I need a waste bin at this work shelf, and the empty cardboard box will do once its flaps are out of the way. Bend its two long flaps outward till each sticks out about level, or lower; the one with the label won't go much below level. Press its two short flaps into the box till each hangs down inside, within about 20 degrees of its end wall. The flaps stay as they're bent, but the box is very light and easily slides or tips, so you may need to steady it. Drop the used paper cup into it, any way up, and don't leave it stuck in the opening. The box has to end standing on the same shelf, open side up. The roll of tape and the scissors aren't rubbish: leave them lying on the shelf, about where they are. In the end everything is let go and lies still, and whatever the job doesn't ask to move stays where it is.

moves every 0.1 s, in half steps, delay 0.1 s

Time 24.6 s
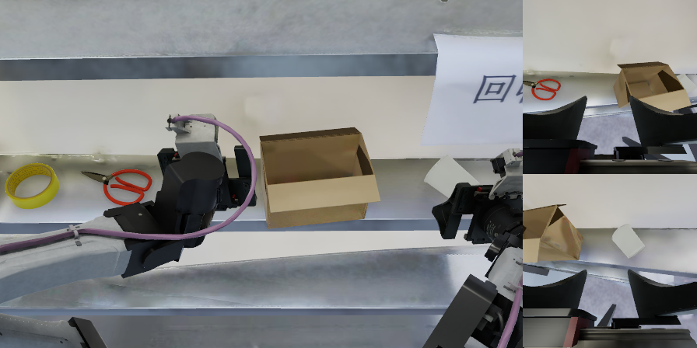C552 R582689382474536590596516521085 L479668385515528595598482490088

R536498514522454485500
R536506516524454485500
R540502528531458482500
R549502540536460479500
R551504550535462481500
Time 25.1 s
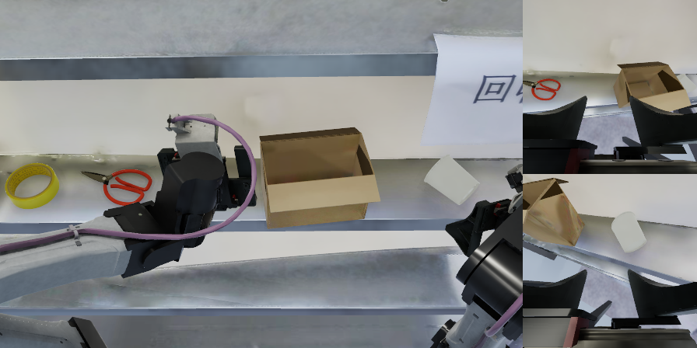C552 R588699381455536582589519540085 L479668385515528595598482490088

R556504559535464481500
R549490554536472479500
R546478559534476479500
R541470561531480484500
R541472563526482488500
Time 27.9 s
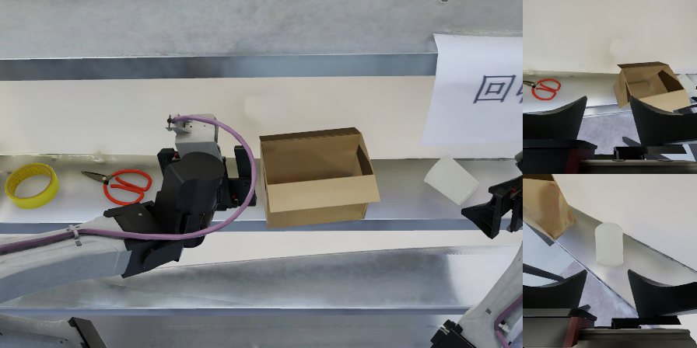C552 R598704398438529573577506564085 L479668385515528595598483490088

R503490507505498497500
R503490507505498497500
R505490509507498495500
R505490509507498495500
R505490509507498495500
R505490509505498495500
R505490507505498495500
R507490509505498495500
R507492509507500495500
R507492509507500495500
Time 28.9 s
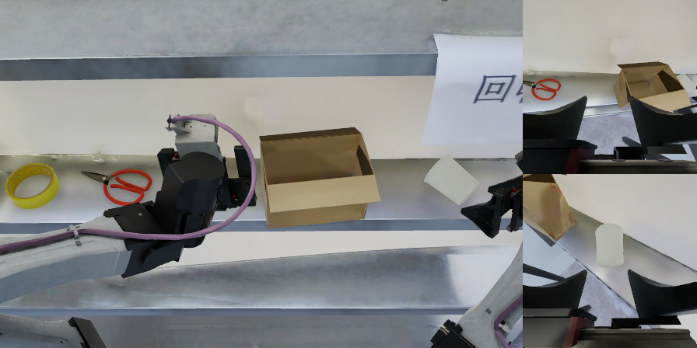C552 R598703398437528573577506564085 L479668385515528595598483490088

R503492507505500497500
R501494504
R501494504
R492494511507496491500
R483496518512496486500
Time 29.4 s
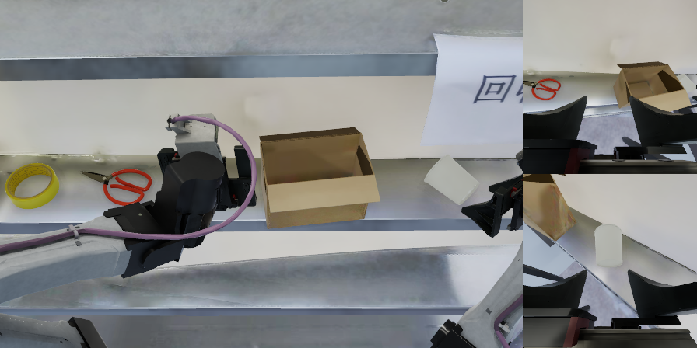C552 R598703399438528573577505564085 L479668385515528595598483490088

R472500526515494482500
R462508527510494485500
R460520524503496494500
R463528519
R469532516490504502500
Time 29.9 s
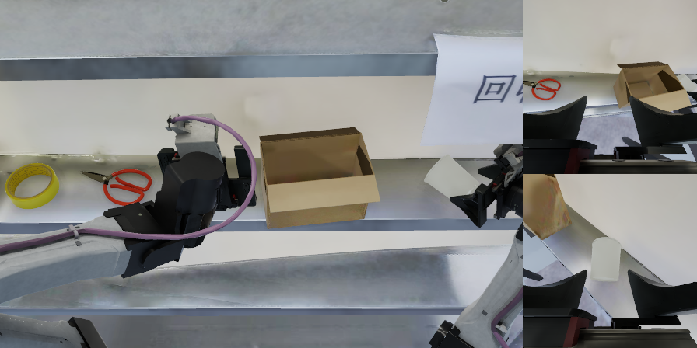C552 R593702406437526573572484568085 L479668385515528595598483490088

R473534516487506504500
R482532509485506506500
R485534508485506508500
R487538508487506506500
R484540510487506504500
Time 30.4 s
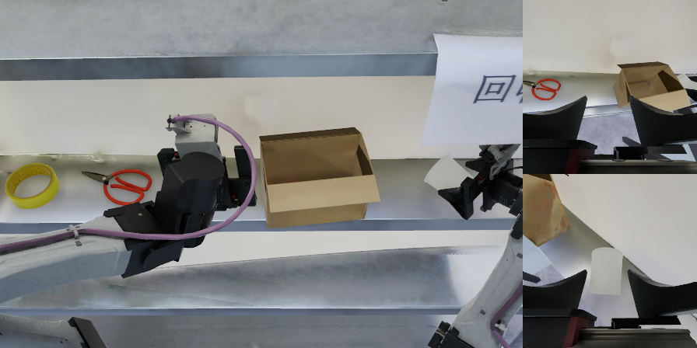C552 R589702411437525573571482568085 L479668385515528595598483490088

R488542502483506506500
R491538503485506504500
R495534505488506502500
R495532509490506502500
R494532511490506500500
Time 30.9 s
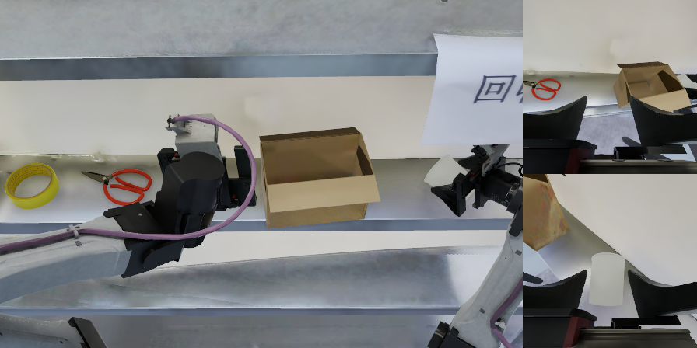C552 R586703413436525573572485568085 L479668385515528595598483490088

R496532512490506500500
R499530506490506500500
R504528503492506501500
R506526503494506499500
R506526501494506499500
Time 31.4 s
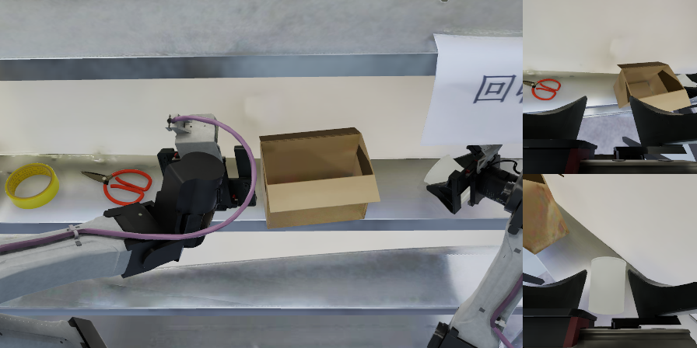C552 R585704415436526573572487568085 L479668385515528595598483490088

R504528501492506499500
R504530499492506499500
R504528499492506499500
R504528499494504499500
R504528499494504499500
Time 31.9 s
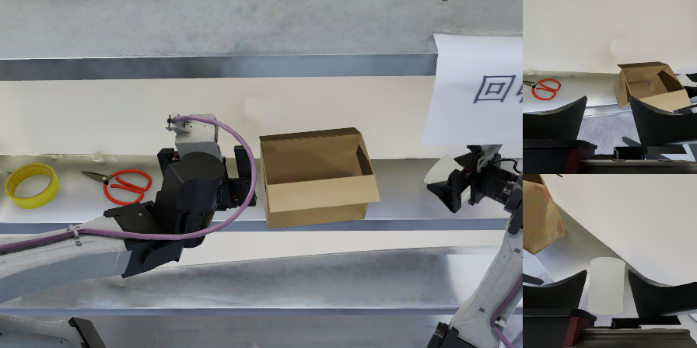C552 R585704415437526573572487568085 L479668385515528595598483490088

R504528499494504499500
R504528499494504499500
R504528499494504499500
R504528499494504499500
R504522499494504499500
R502514498
R502508498
R500506498
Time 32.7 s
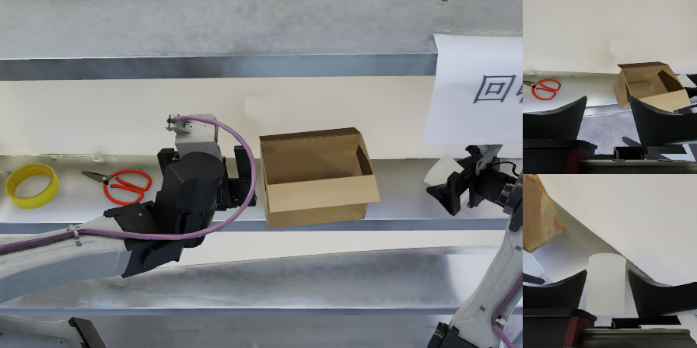C552 R585706415438528573573488567085 L479668385515528595598483490088

R500506498
R498506498
R498506498
R498506498
R498506498
R498506498
R498506498
R498504498
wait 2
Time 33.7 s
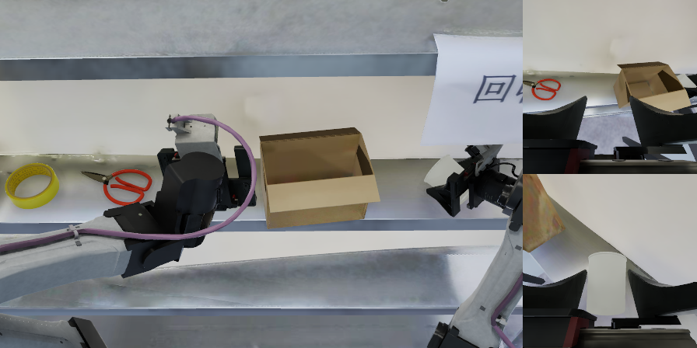C552 R586707415438528573574488567085 L479668385515528595598483490088

hold
R500500500500500500460
R500500500500500500460
R500500500500500500460
R500500500500500500460
R500500500500500500460
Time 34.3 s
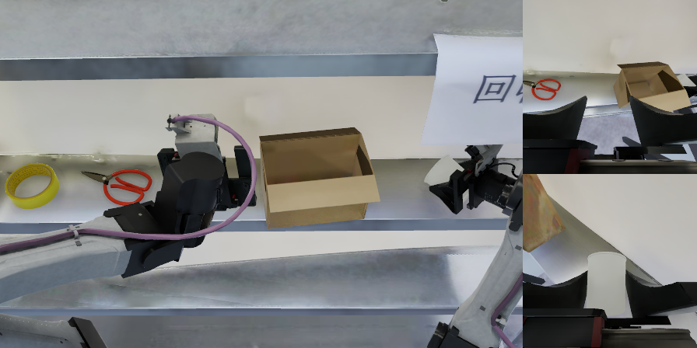C552 R586707415438528573574488567067 L479668385515528595598483490088

R500500500500500500460
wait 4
R499482492
R499464482
R485456478509498495490
R478448483524496489490
R471450490535496483490
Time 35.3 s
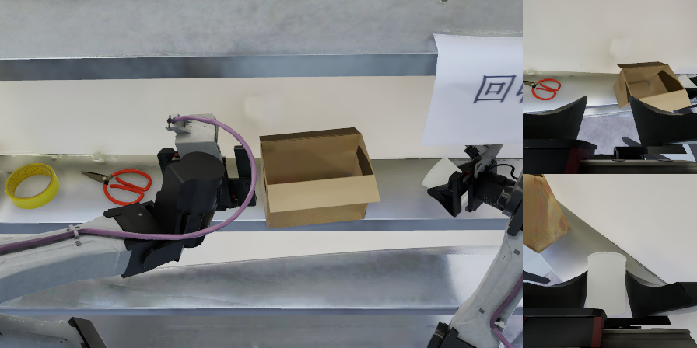C552 R584706412438528573574489567067 L479668385515528595598483490087

R459456490535496485490
R455462489532496487490
R459466490530500486490
R467462491533504483490
R471458492533508483490
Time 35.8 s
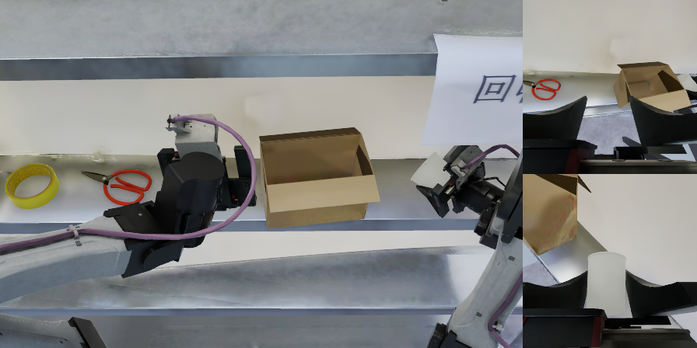C552 R576699410439516577567459562067 L479668385515528595598483490087

R472434484535510485490
R471412477536512487490
R470386469535512493490
R469376465531510499490
R466376456526508504490
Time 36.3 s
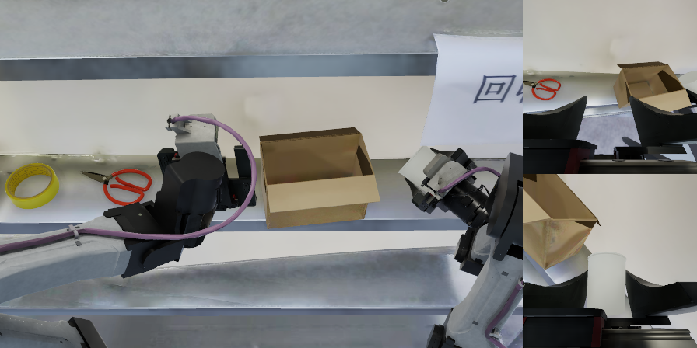C552 R567684404441501581562437547067 L479668385515528595598483490087

R461380450523506508490
R441392463515502510490
R420398480510498512490
R421412498509500507490
R437418515511504506490
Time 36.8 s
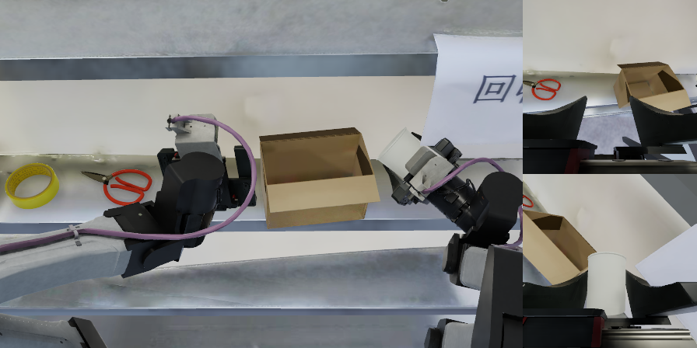C552 R551665395436492577562436545067 L479668385515528595598483490087

R452420525514508504490
R454432538514508502490
R450444547514506502490
R447454557510504501490
R471462544508506501490
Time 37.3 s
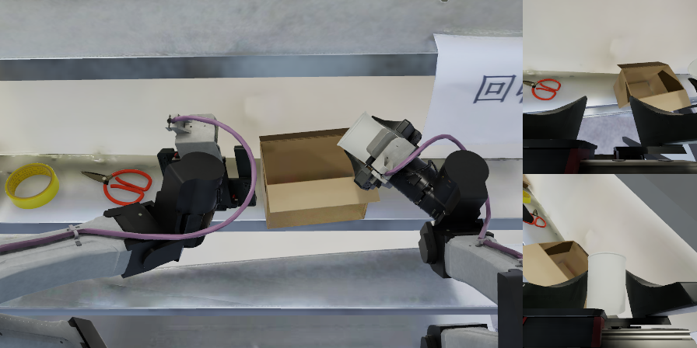C552 R534658399432491572560437549067 L479668385515528595598483490087

R467456542510502501490
R453452541510496501490
R434456547506488501490
R430460538502480500490
R425466527500474500490
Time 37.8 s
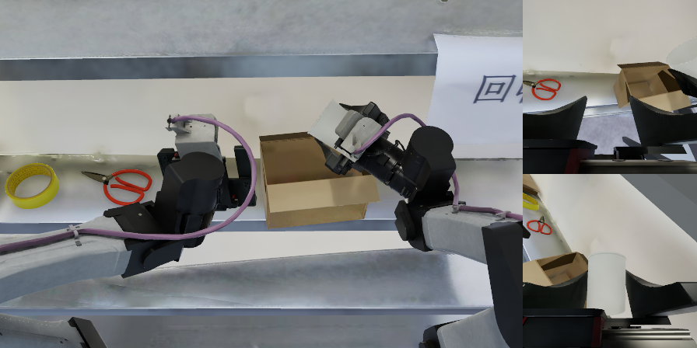C552 R522658406426492567556438555067 L479668385515528595598483490087

R435472514500476500490
R438478499494468501490
R439482489490462500490
R447484476488454500490
R457488463488450500490
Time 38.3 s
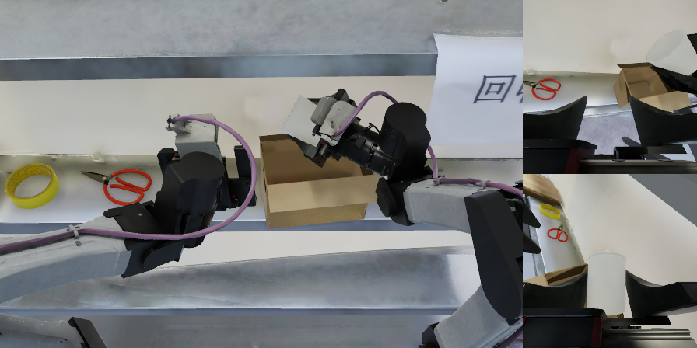C552 R510659408415498553545442569067 L479668385515528595598483490087

R476496460488450500490
R491500466488454500490
R502500476490464499490
R502496484496476499490
R501490490504484501490
